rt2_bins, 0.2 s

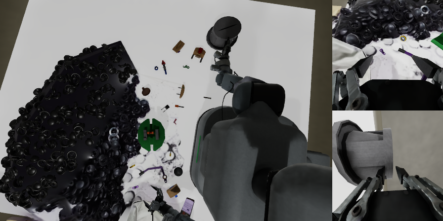R -87 -784 117, 0 -100 1, 0 1 100, 32. L 302 330 112, 77 -23 -59, -29 -96 -1, 101. Camera 246 -89 1187, 2 -12 -99, -99 -16 0

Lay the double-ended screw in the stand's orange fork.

0 128 129 128 128 128 128 172 128 128 128 128 128 128 0
